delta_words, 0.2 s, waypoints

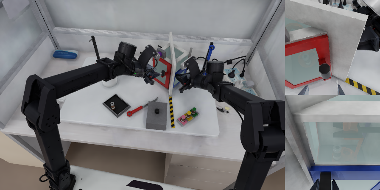R 157 610 588, -63 42 66, 72 -1 69, 15. L 45 552 564, 76 52 38, 45 -1 -89, 31. Camera 710, -2 78 62, 100 2 0

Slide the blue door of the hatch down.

R down 5 tipnear 1 tipright 1 open 13 L right 18 down 14 away 9 tipaway 0 open 1
